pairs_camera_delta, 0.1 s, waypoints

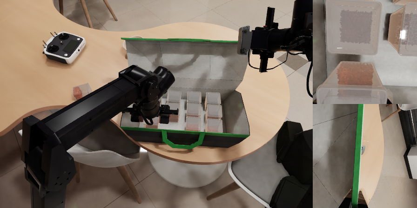R 279 -192 649, -41 -22 89, 3 -97 -23, 5. L -16 56 709, 5 43 90, 100 5 -8, 48. Camera 704, -4 -57 -82

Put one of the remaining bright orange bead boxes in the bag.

R: position x=+0 y=+0 z=+0 rotation rx=+0.0 ry=-0.3 rz=-0.1 grip=-5 | L: position x=+2 y=+15 z=+35 rotation rx=+0.7 ry=+0.6 rz=+0.3 grip=-13
